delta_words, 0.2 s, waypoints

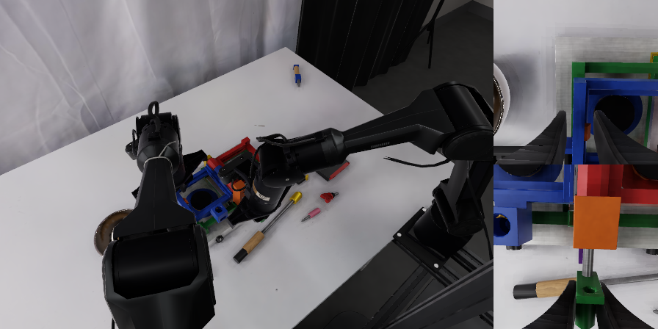R 22 615 339, -12 98 14, 78 1 62, 16. L -159 589 382, -8 99 13, 77 -3 64, 23. Camera 697, 0 79 61, 100 0 0

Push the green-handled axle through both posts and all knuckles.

R left 1 down 2 away 1 tipnear 2 tipright 2 close 15 L right 0 close 1
